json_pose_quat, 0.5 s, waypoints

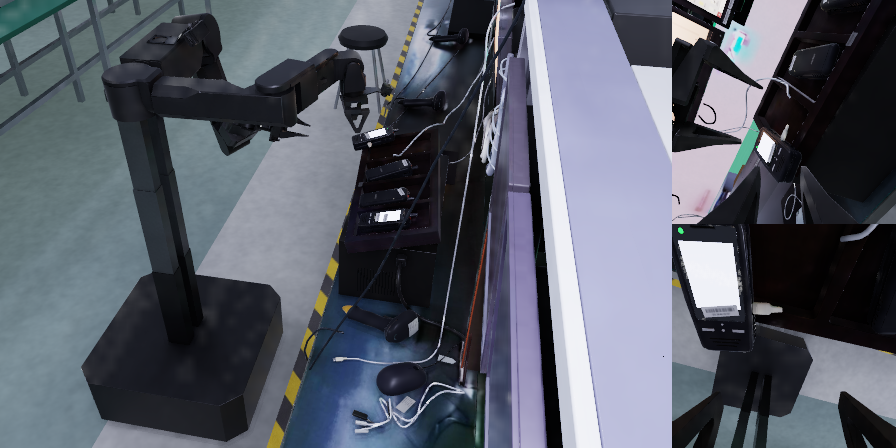R 625 53 331, 8 0 -100, 30 -95 2, 75. L 486 28 305, 99 -9 -10, -13 -45 -88, 26. Base. Camera 869 -1453 1143, -16 78 -61, 98 20 0
{"right": {"position": [0.625, 0.053, 0.331], "rotation": [0.006, 0.987, 0.153, 0.040], "gripper": 0.075}, "left": {"position": [0.486, 0.028, 0.305], "rotation": [0.323, -0.617, 0.413, -0.587], "gripper": 0.026}, "base": [0.000, 0.000, 0.000]}

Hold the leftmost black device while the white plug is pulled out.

{"right": {"position": [0.625, 0.052, 0.331], "rotation": [0.007, 0.987, 0.153, 0.041], "gripper": 0.074}, "left": {"rotation": [0.324, -0.617, 0.412, -0.587], "gripper": 0.025}, "base": [0.018, 0.018, 0.000]}
